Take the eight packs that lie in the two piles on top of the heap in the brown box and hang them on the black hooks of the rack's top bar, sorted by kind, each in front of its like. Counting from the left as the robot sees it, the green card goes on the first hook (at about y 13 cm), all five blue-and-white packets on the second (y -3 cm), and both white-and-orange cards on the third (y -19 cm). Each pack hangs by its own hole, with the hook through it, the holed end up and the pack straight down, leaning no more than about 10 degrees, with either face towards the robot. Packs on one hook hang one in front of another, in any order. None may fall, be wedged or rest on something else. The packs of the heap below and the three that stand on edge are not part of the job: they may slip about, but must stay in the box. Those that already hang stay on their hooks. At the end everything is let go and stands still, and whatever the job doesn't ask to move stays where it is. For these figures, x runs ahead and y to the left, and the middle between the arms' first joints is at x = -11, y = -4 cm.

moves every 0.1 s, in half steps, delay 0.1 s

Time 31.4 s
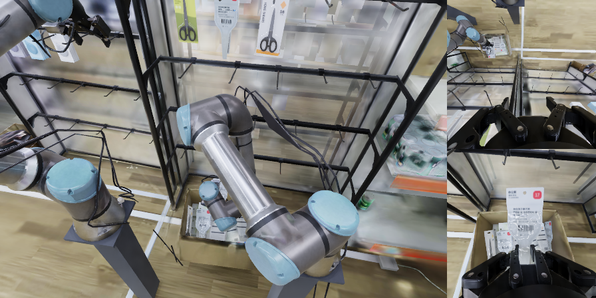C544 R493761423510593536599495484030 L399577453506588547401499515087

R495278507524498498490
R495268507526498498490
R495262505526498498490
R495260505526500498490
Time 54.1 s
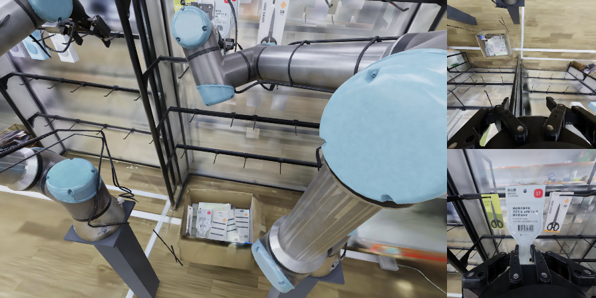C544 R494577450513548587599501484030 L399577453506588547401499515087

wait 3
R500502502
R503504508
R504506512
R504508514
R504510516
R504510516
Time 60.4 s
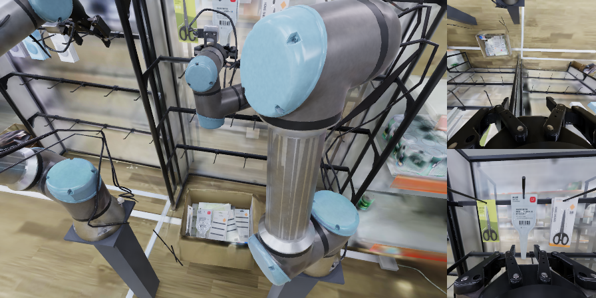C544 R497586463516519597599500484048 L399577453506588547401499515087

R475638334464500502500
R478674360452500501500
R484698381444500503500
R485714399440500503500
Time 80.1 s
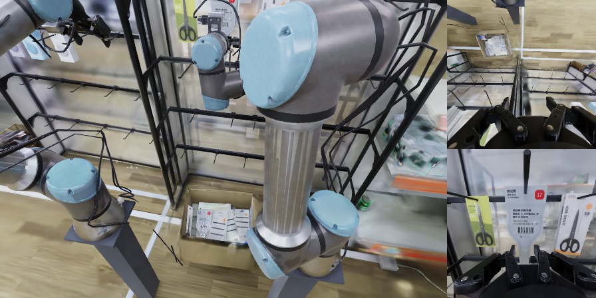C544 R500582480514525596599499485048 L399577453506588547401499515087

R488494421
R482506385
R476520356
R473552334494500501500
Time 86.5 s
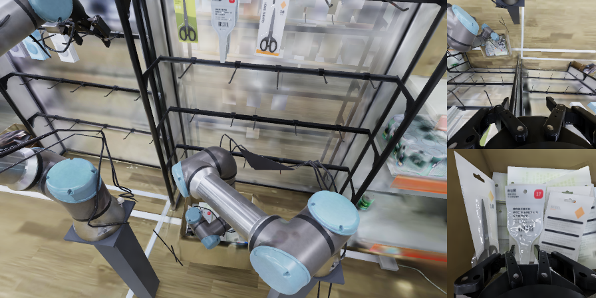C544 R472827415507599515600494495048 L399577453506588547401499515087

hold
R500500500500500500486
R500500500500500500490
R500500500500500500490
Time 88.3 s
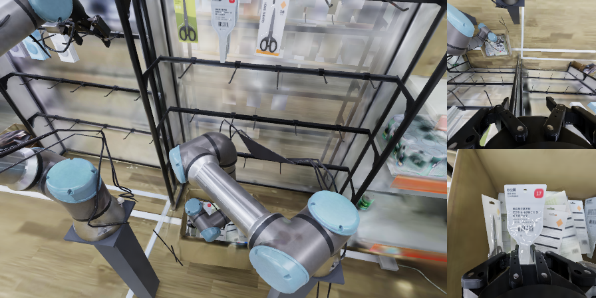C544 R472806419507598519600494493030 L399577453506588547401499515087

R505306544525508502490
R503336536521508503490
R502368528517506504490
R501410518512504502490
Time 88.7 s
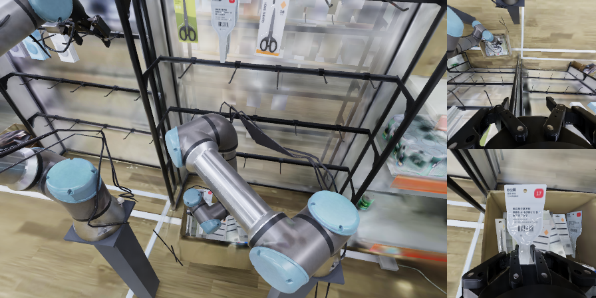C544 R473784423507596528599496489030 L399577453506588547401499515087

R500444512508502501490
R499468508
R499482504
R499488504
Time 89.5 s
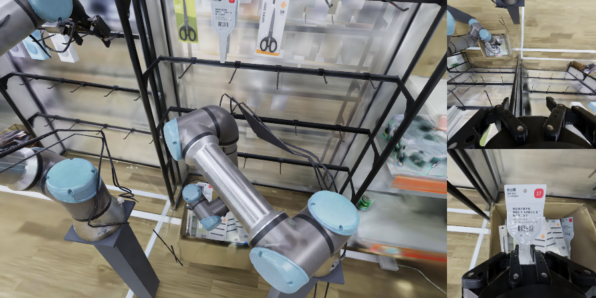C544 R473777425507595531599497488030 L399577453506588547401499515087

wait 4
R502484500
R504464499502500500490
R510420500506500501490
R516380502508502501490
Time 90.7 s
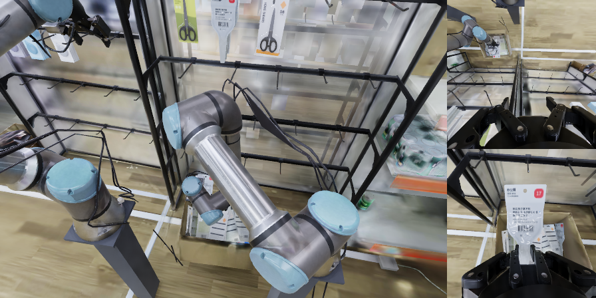C544 R476755425507593537599498487030 L399577453506588547401499515087

R533272503518502497490
R533270501518502497490
R532270499518500497490
R532270499518500499490
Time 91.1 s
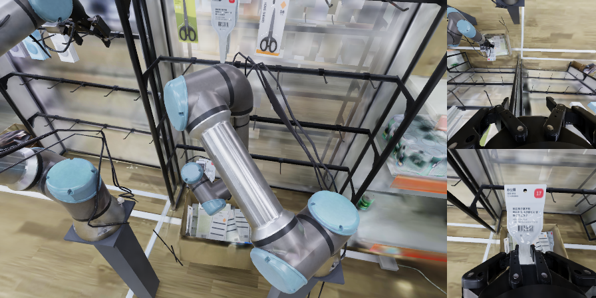C544 R479727426508590543599498486030 L399577453506588547401499515087

R532270499518500499490
R532270499518500499490
R533270501518502499490
R533270501518502497490
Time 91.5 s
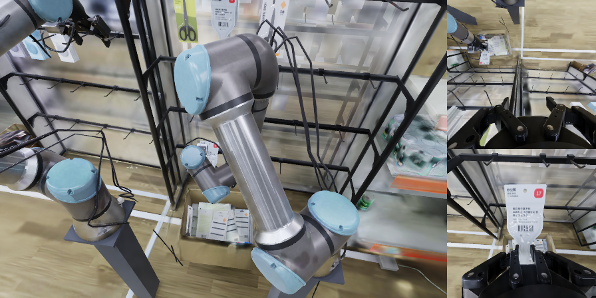C544 R482699427508586550599499486030 L399577453506588547401499515087

R531270503518502497490
R529268504518502497490
R527268506518502497490
R526268508518500499490
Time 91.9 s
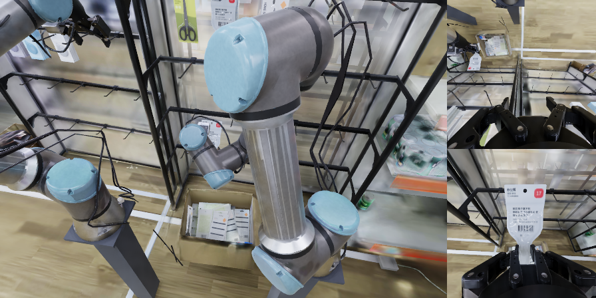C544 R486671427509582557599499485030 L399577453506588547401499515087

R524268512520500499490
R523266517520500499490
R521266521520502499490
R520266523520502499490
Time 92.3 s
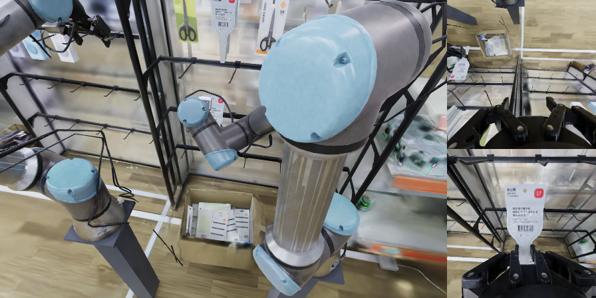C544 R488643429510577563599500485030 L399577453506588547401499515087

R516266528520502499490
R515266530522502499490
R513266534522502499490
R511266535522502497490
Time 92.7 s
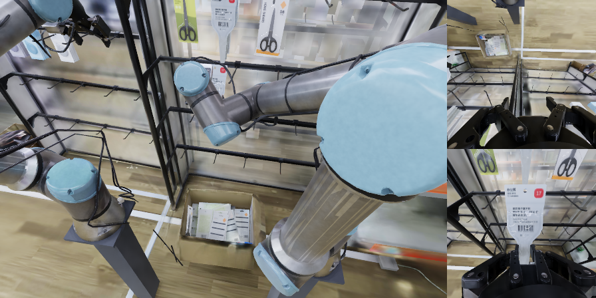C544 R490615433510571569599501484030 L399577453506588547401499515087

R512274537522502497490
R510282537520502497490
R511320545516502500490
R512354553514502500490
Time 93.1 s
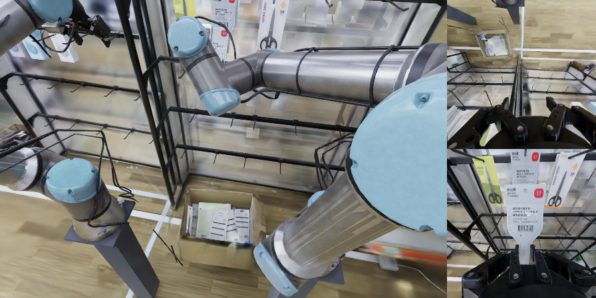C544 R491589437512565575599501484030 L399577453506588547401499515087

R513398557510500498490
R511430561
R510460549
R505480534
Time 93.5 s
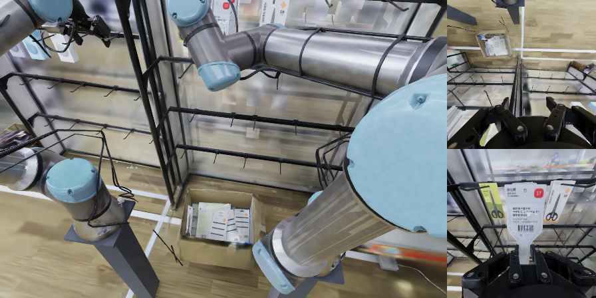C544 R492577444512562578599502484030 L399577453506588547401499515087

R503490522
R502496512
R499498506
R499500504
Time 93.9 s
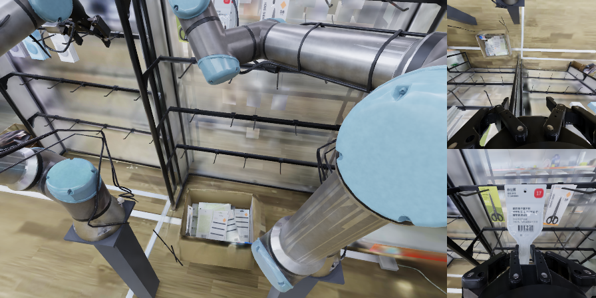C544 R493575446512561578599501484030 L399577453506588547401499515087

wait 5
R503502504
R503504508
R504506512
R504510514
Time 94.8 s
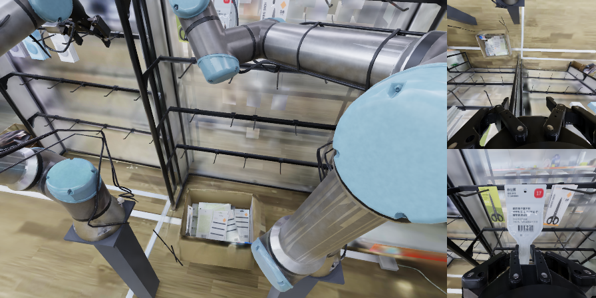C544 R493575447512561578599501484030 L399577453506588547401499515087

R504510516
R504512516
R504512516
R504512516
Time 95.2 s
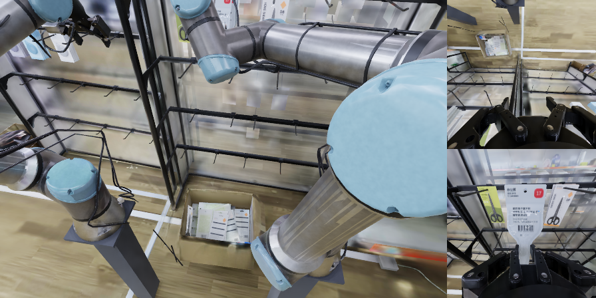C544 R493576449512561578599501484030 L399577453506588547401499515087

R504510512
R503508508
R503506504
R502506502
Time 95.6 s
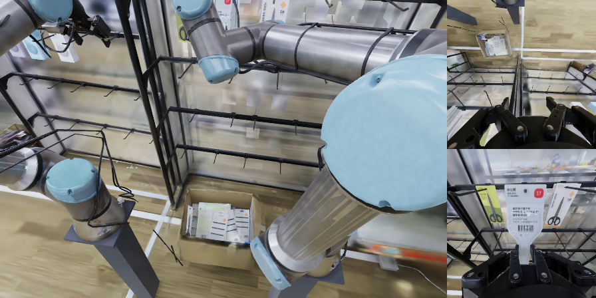C544 R494577450512561578599501484030 L399577453506588547401499515087

R502504500
hold
hold
hold
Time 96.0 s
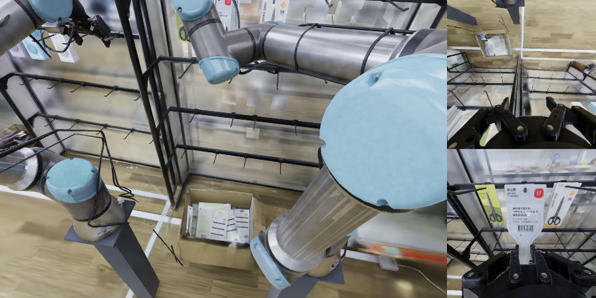C544 R494578450512561578599501484030 L399577453506588547401499515087

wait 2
R501502508502500500490
R502506516506500499490
R504510524510500498490
R507514531514502498490
R507514533514502498490
R507516535516502498490
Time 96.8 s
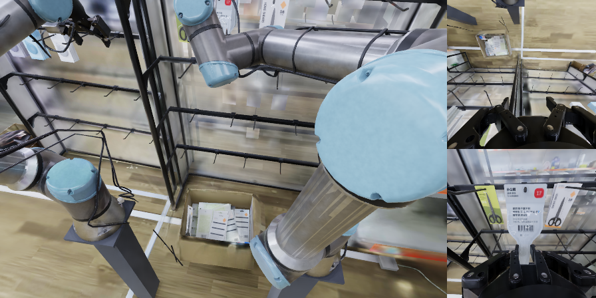C544 R494579453512558581599501484030 L399577453506588547401499515087

R509516543517500495490
R512514549519500495490
R512512555521500495490
R513510559523500494490
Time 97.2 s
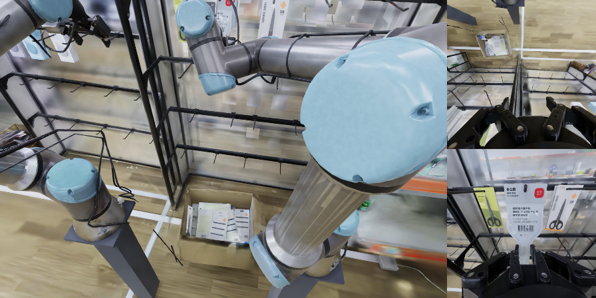C544 R495580458513552585599501484030 L399577453506588547401499515087

R513510559525500494490
R513510561527500494490
R513508561529500493490
R515508560531500493490
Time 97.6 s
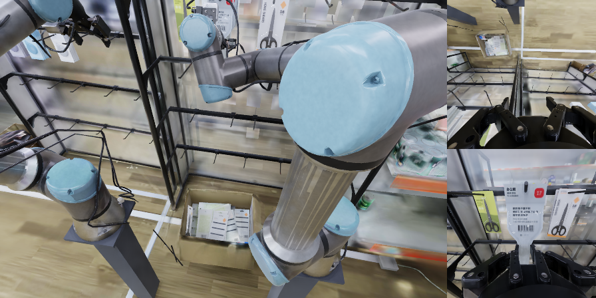C544 R497582465514542590599500484030 L399577453506588547401499515087

R515506560531500493490
R515506560533502493490
R515506558531502493490
R513506557532502495490
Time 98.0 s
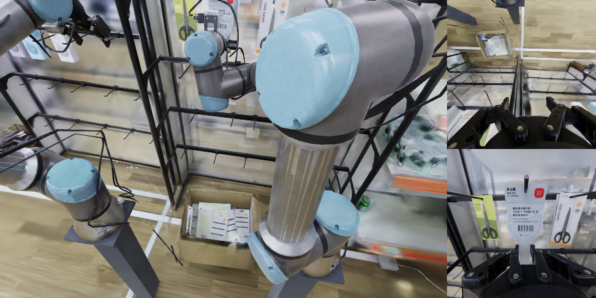C544 R498582473515529594599500484030 L399577453506588547401499515087

R510504541524500496490
R507500529516500498490
R504498516510500498490
R502498510
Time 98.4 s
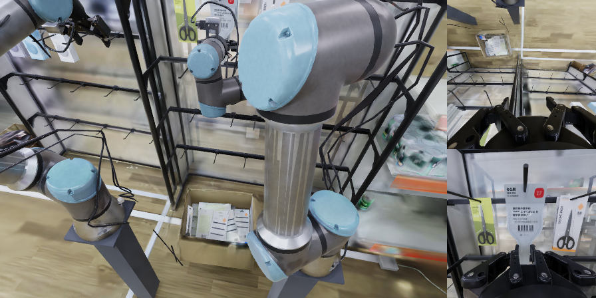C544 R499583477516520597599500484030 L399577453506588547401499515087

R501498506
R501498504
hold
hold
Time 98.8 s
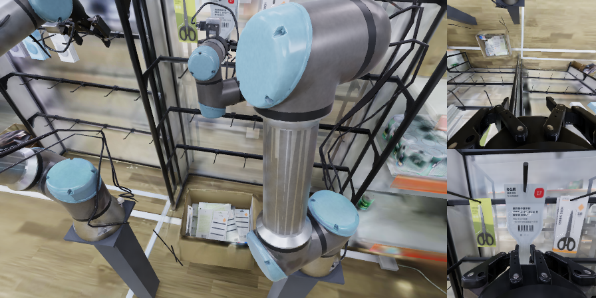C544 R500583478516519597599500484030 L399577453506588547401499515087

hold
hold
hold
R500502500500500500519
R500502500500500500519
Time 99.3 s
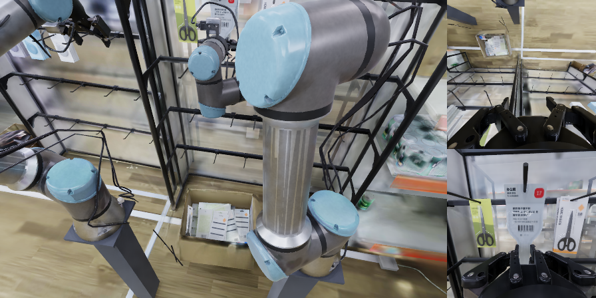C544 R500583478516519597599500484030 L399577453506588547401499515087

R500500500500500500519
R500500500500500500519
R500500500500500500509
hold
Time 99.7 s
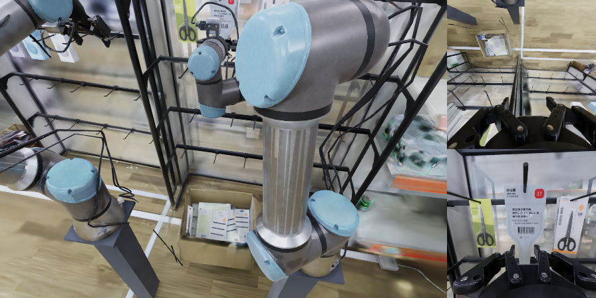C544 R500583478516519597599500484049 L399577453506588547401499515087

hold
hold
hold
hold
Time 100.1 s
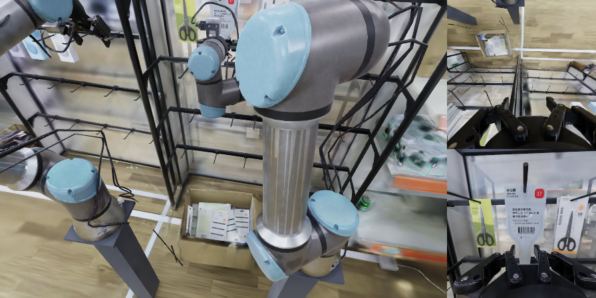C544 R500583478516519597599500484048 L399577453506588547401499515087

hold
hold
R497498482
R495494464
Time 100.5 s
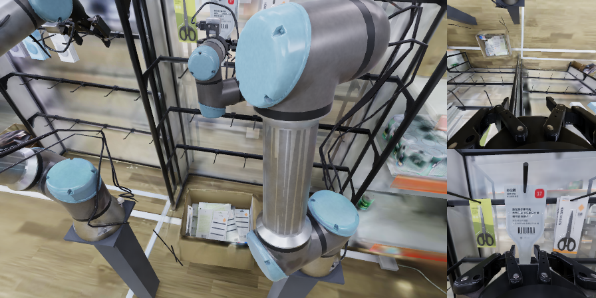C544 R500583478516519597599500484048 L399577453506588547401499515087

R488496437
R485496415
R479512378
R475526348498500500500
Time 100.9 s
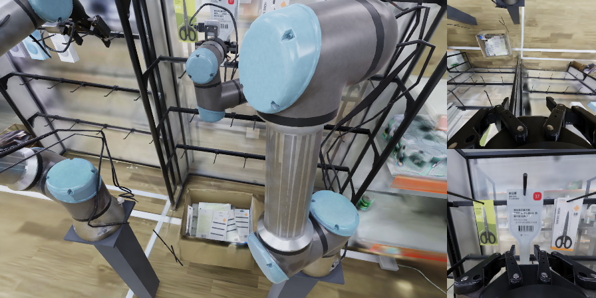C544 R498583470516519597599500484048 L399577453506588547401499515087

R475566334488500500540
R474602328478502501540
R478646345462502502540
R481680365452504501539
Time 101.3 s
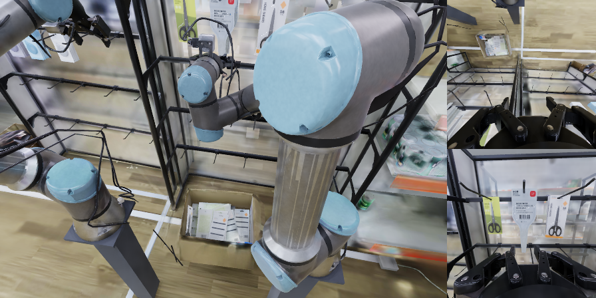C544 R494591451516525595599499483062 L399577453506588547401499515087

R486704385443504501526
R489718399439506501511
R491726412439506501500
R492732422439504501500
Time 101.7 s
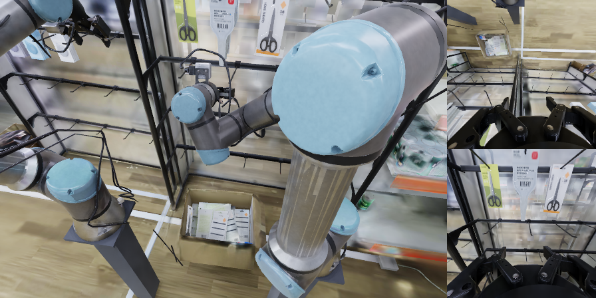C544 R492616438517547587598496482088 L399577453506588547401499515087

R494736436443504501500
R495740444446504502500
R497742456450504502500
R500742464454504501500
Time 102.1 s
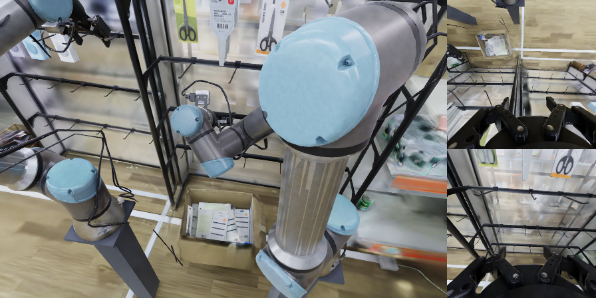C544 R491644431518566573598493482088 L399577453506588547401499515087

R502744473456504501500
R503744479460504502500
R504744485462504502500
R502744488462504502500
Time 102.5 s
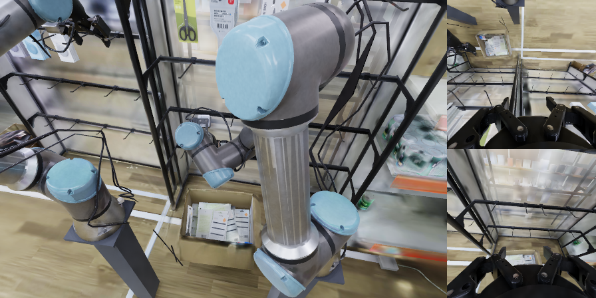C544 R491674428519578560598490482088 L399577453506588547401499515087

R502742490464502502500
R503742491464502502500
R503742491464502502500
R503744491464502502500
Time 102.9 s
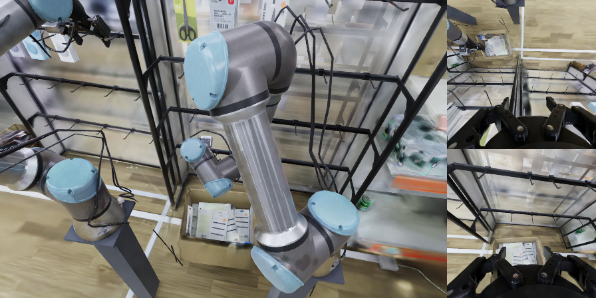C544 R491703427519586547598488483088 L399577453506588547401499515087

R503744491464502502500
R503744491464502502500
R501744492466502501500
R501742492468502501500
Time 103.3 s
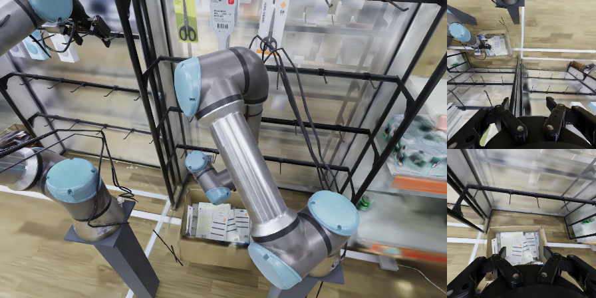C544 R491732427519592533598486484088 L399577453506588547401499515087

R498742490472502500500
R497742490474502500500
R494744487478502501500
R492744487482502501500
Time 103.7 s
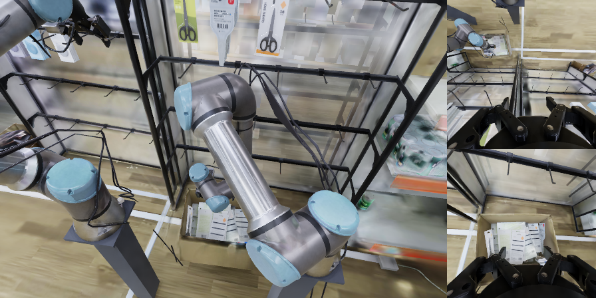C544 R491761426519596522598484485088 L399577453506588547401499515087

R490732485488502500500
R490718485492500501500
R490678485
R492642487
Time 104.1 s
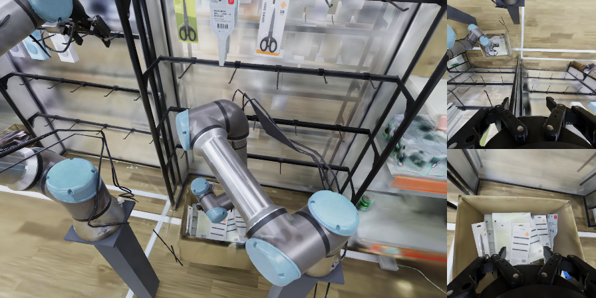C544 R490788425519597517598484485088 L399577453506588547401499515087

R495594491
R495558495
R497532496
R498516498
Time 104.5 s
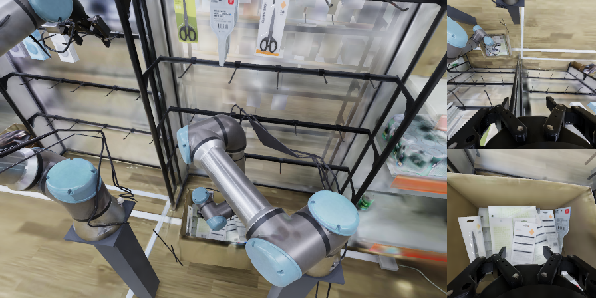C544 R489799424518597517598484486088 L399577453506588547401499515087

R498508498
R500504498
hold
hold
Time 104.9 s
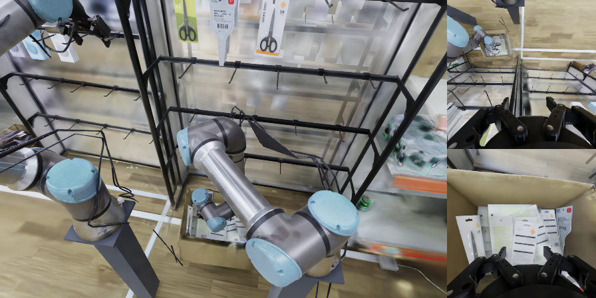C544 R489800424518597517598484486088 L399577453506588547401499515087

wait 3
R498514490500504498500
R499530482499508496500
R498558464497514494500
R499582452495518493500
R497600440493520491500
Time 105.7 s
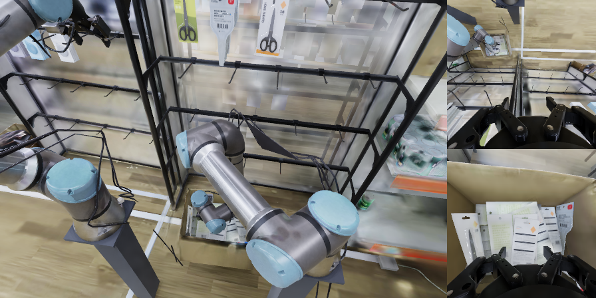C544 R489805421520597515597483482088 L399577453506588547401499515087

R496610434493522491500
R499606438493520491500
R500598445493518491500
R502584463495514495500
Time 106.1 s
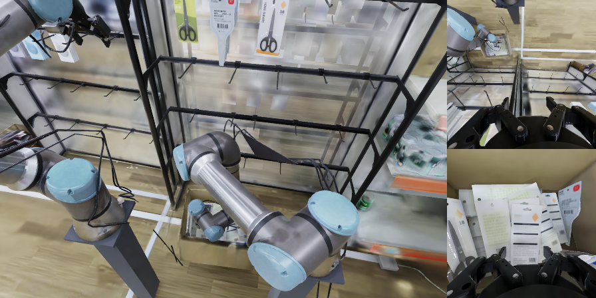C544 R488818413525596510594479475088 L399577453506588547401499515087

R505570481497510496500
R507554493498506498500
R508542501
R510526500
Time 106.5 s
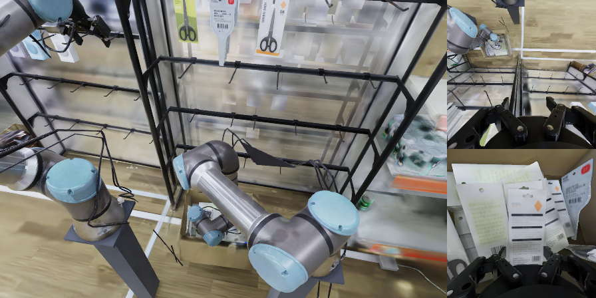C544 R489826411526596508593477472088 L399577453506588547401499515087

R514516500
R522506499
R528500498
R532496497
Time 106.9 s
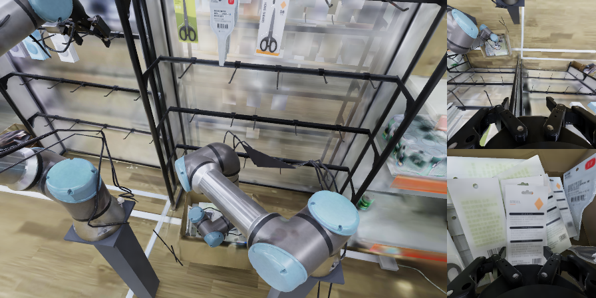C544 R490827411526596508593477471088 L399577453506588547401499515087

R536494497
R523486494
R511478494
R489466506504496499500
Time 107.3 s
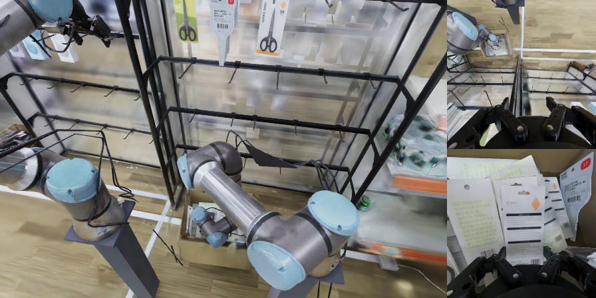C544 R494827409526596507593477471088 L399577453506588547401499515087

R467456523508492501500
R446462545514488502500
R433472563518484501500
R425480576521480503500
